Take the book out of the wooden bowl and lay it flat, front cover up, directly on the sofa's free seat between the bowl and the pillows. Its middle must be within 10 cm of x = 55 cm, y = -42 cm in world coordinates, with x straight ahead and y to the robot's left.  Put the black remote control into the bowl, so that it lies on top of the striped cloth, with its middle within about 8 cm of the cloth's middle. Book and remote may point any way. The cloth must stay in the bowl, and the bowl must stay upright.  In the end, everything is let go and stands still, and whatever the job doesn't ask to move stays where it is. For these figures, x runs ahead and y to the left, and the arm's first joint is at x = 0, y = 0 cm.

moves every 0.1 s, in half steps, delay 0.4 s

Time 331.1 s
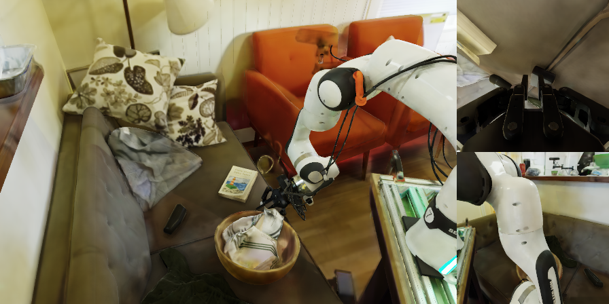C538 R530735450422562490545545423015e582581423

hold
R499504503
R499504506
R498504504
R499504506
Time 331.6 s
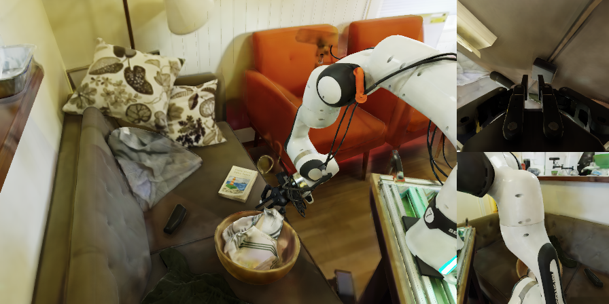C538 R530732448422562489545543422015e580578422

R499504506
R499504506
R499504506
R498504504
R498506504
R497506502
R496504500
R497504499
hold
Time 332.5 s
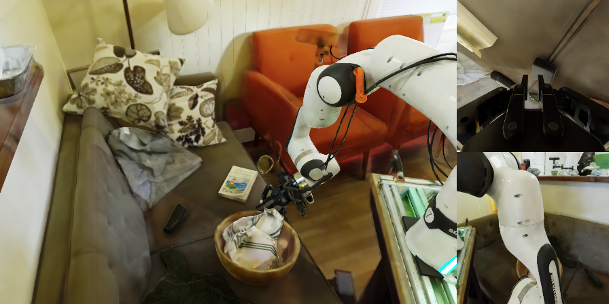C538 R530732449422562489545543422015e581578422

hold
hold
hold
hold
hold
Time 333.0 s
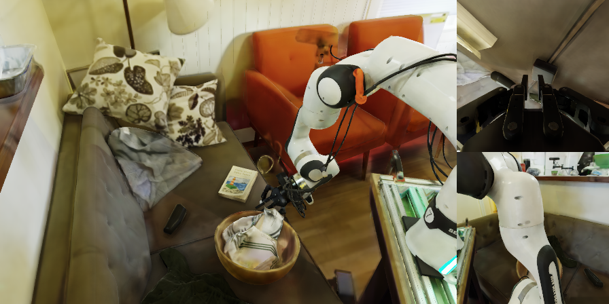C538 R529733449422561490545544422015e581579422

hold
R492502495493496488540
R486506492485492479540
R481510488478488469540
R476512484474484462540
R476512484472482459540
R477514486473482456540
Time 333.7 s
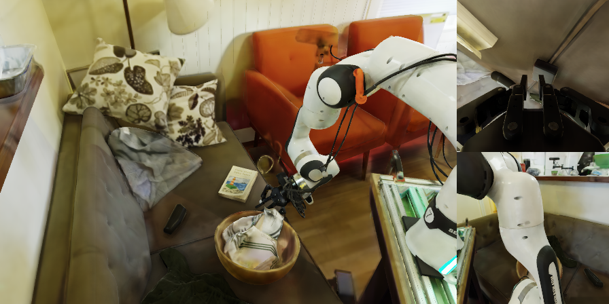C538 R528733449423563487546541421030e579579421

R480518487474482455533
R483526487474484455524
R483538484479488459516
R487544482484490467507
R489546483487492475500
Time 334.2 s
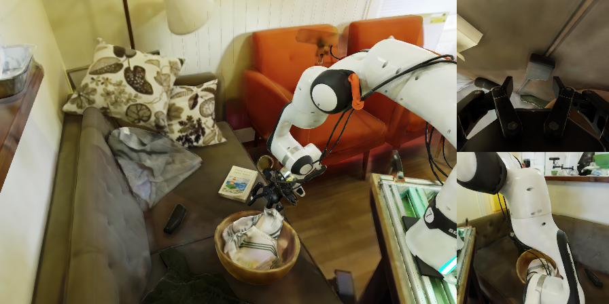C538 R523733446437571470559520422069e574580417

R498536489491494482500
R500530493493496485500
R500522496493496488500
R499518494493496488500
R497518492493496488500
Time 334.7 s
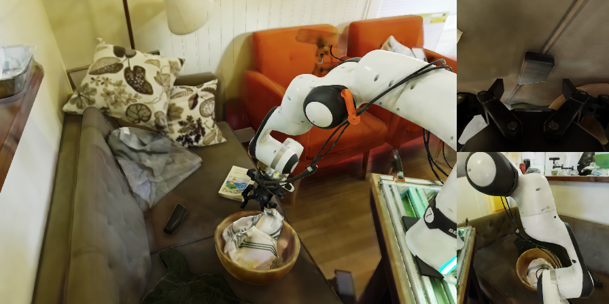C538 R519738442450577461565504424084e569585411

R496518490495496489500
R495520489495496489500
R498516489495496489500e500516496
R501510494495496489500e501512497
R503506498496496490500
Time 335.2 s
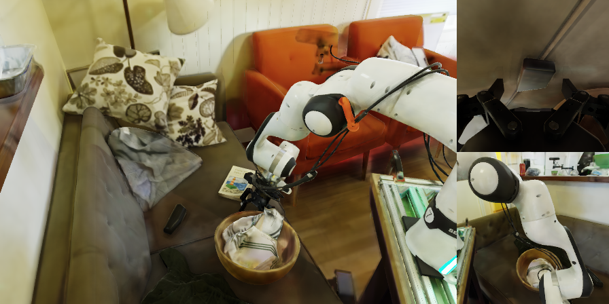C538 R518741441451577459565501424084e568589411

R502504503497498492500
R502502503497500492500
R504504502497500492500
R504502502499500494500
hold
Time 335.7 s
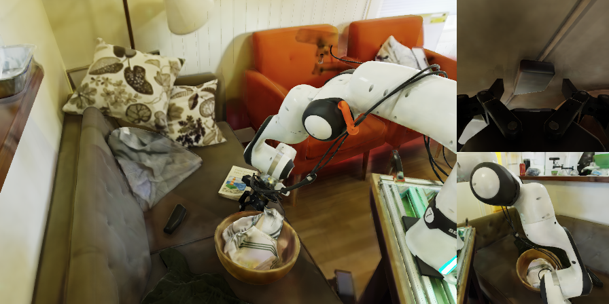C538 R517743440453578457567499425084e568591410

hold
hold
hold
hold
R500502500500500500460
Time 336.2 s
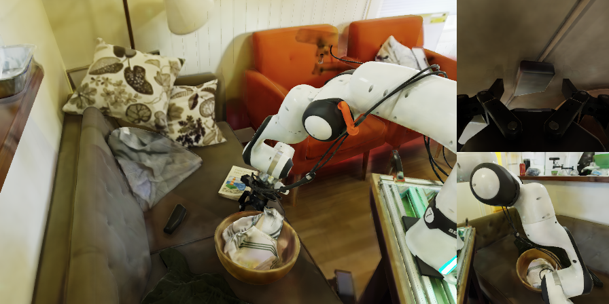C538 R517743440456578456567496426084e568591410

R498500501500500500460
R498500501500500500460
R500500500500500500460
R500500500500500500460
R500500500500500500460
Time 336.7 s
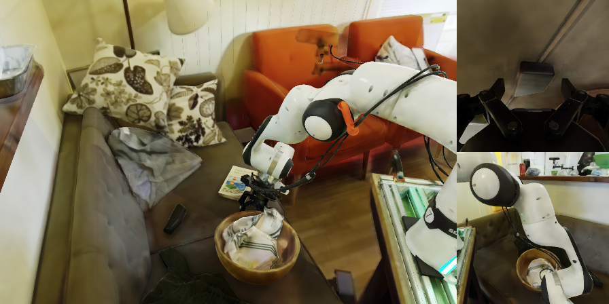C538 R517743440456579456567496426073e568591410

R500500500500500500460
R500500500500500500460
hold
hold
hold
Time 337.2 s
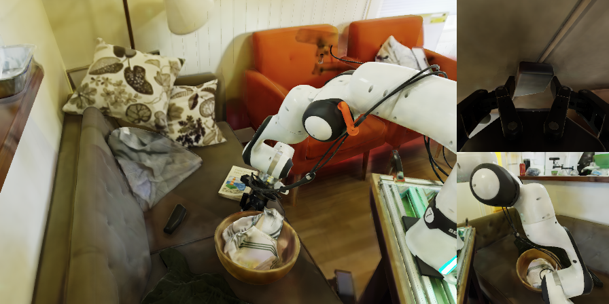C538 R517743440456579456567496426054e568591410

hold
R498472515
R496444531
R494412544
R493384549
R493354535
R500336514
R506320491494500501490
R511358477493500500490
R516354464493498500490
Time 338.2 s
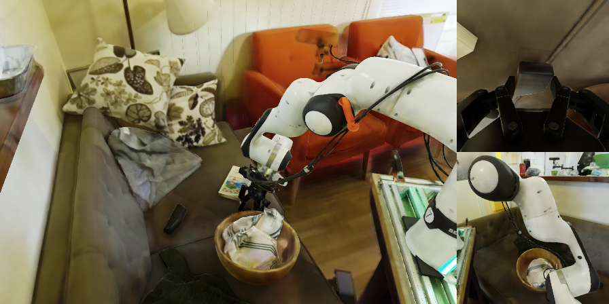C538 R515732450456580459566498425054e568583411

R520354441493498500490
R524342421493498500490
R521372428493498500490
R520404438494498499490
R518438453
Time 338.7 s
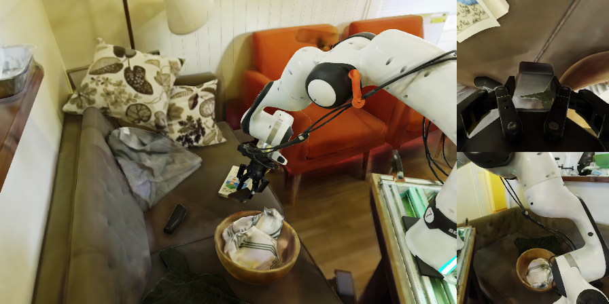C538 R514712452456580459566499425054e568566410

R518462465e512454488
R516474473e510466494
R512476478
R506476482
R500478488
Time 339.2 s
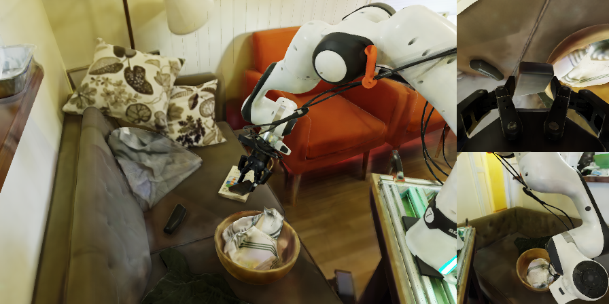C538 R515699446457580458567497426054e568552405

R499484494
R498492497
hold
R501506502
R500508504
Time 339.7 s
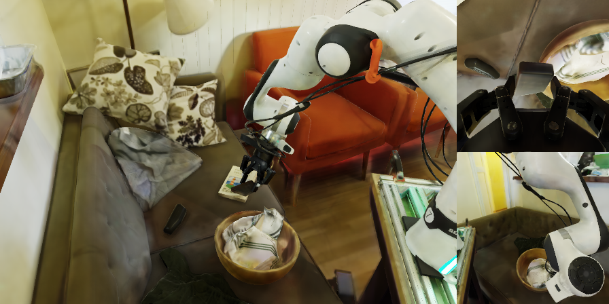C538 R517696443457579457567496426054e569549405

R500506504
R499506506
R498506504
R498506504
R497506502
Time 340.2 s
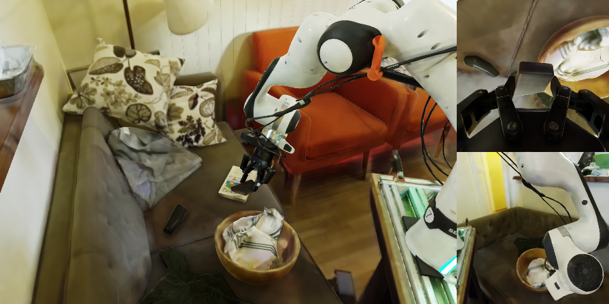C538 R517695443456579457567496425054e569547404

R498506504
R503506475
R506504445
R512502417
R512498429
R514488423
R516480420504504502490
R519476409505504504490
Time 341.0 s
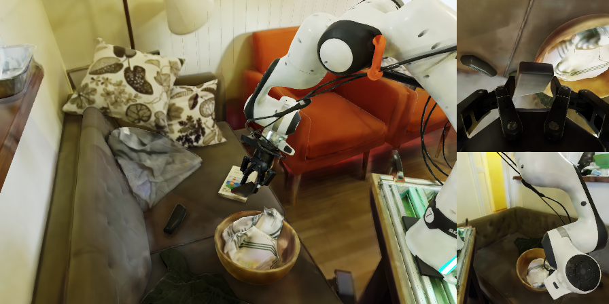C538 R517697438457578455567495426054e569547404

R517476428504504502490
R519476425506504501490
R519478420506504501490
R521478409506504501490
R523492401506504501490
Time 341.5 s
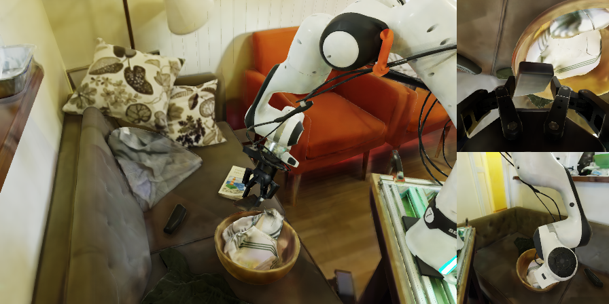C538 R519697423457578454568494427054e568543400

R525504400506504499490
R524508417506504499490
R522526437506502499490
R518536461506502499490
R514544477507504500490
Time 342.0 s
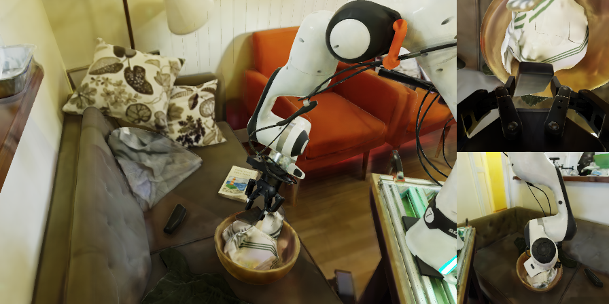C538 R521698408456577454568495426054e567539396

R513540490506504499490
R510544496506504499490
R504542502506504499490
R500540504507504500490
R500538504506502499490
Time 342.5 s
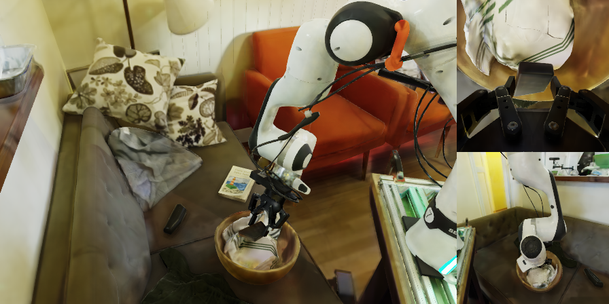C538 R523703398456577454568495427054e565541394

R500534504506502499490
R501532506506502499490
R501530506506504499490
R501530506506504499490
R501526506506504499490
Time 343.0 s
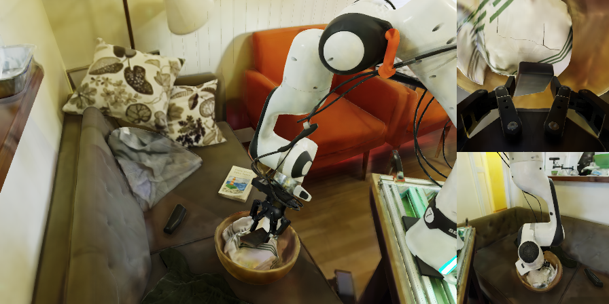C538 R524708397456578454568495427054e564545395

R501520506507504500490
R501516509507504500490
R501512509506502499490
R503510508506502499490
R503508508506502499490
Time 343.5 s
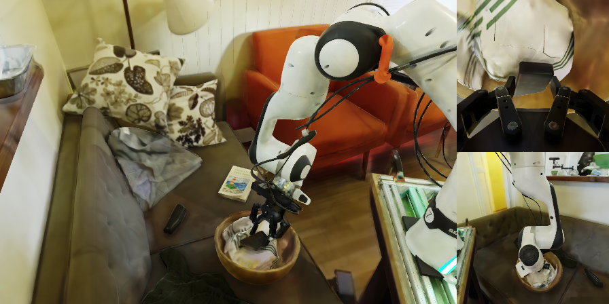C538 R524711396456578454568495426054e563548396

R503508505
R504506502
R502504499
hold
hold
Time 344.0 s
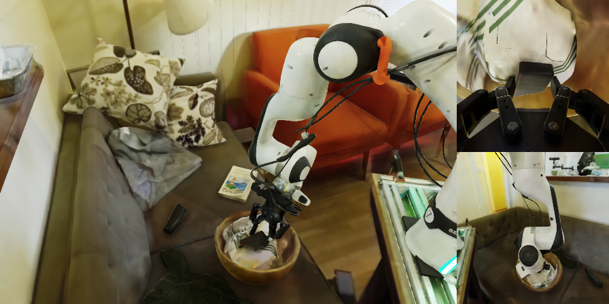C538 R524712397456578456567496426054e562549396

hold
hold
hold
hold
R502498503498500501524
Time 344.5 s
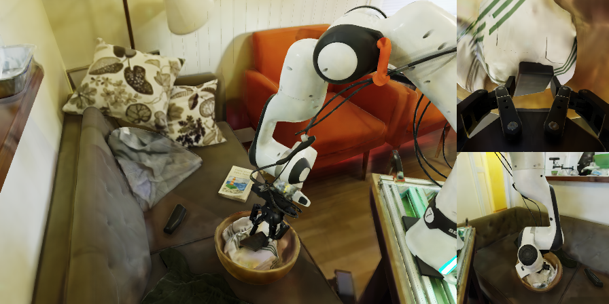C538 R524713397456579457567497426054e562549395

R501498502498502501524
R501498502498500501524
R500498500498500501518
R499498498498500501509
R498498497
R498498497
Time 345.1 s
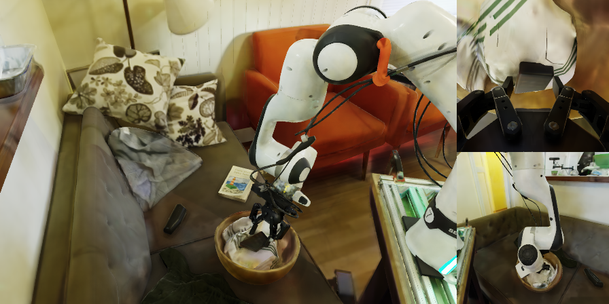C538 R524713398456579457567497426068e562549395

R498498497
R498498497
hold
hold
hold
hold
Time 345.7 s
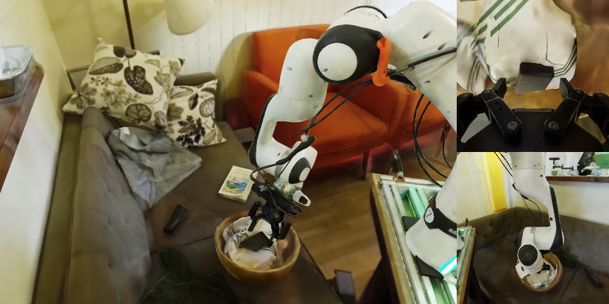C538 R524713398456579457567497426078e562549395

R505476504
R509450506
R512422509
R515394509
R515366505
R514348500
R515336493
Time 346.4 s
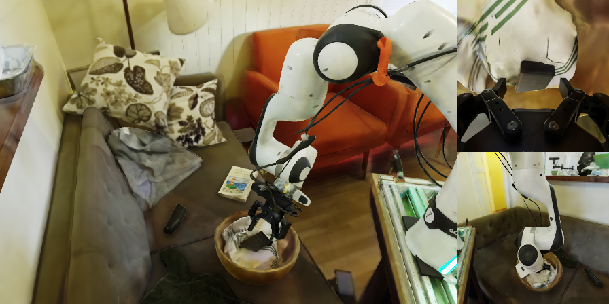C538 R524711398456579457567497426078e563546395

R517332489
R518330487
R518332484
R518374484
R517416482
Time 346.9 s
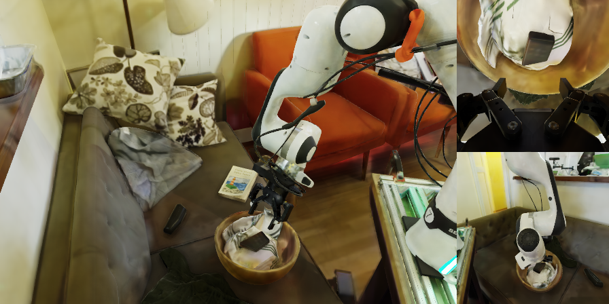C538 R524687402455578457567498426078e572529389

R519456481
R518480484
R516490488
R509490495
R502490499
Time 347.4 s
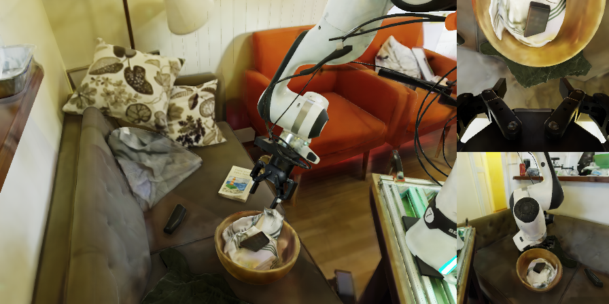C538 R525670401454578457567498426078e582515383

R498490501
R497492502
hold
hold
hold
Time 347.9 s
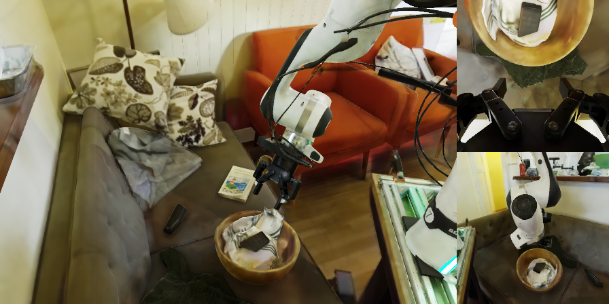C538 R526669399456579457567496426078e583514382

R501504502
R501504502
R501504502
R500504500
hold
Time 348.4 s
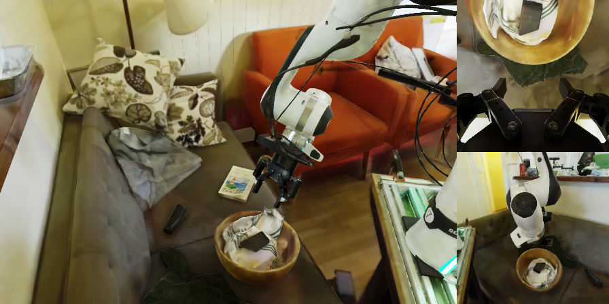C538 R526668400456579457567496426078e584513382

hold
hold
hold
hold
hold
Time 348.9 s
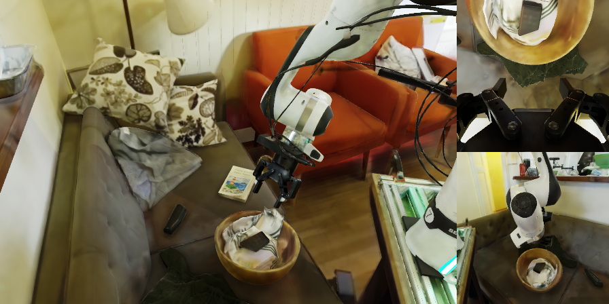C538 R526668400456579457567496426078e584513382

hold
hold
hold
hold
hold
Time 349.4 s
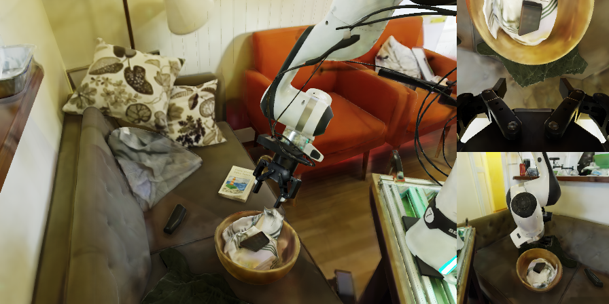C538 R526668400456579457567496426078e584513382

done
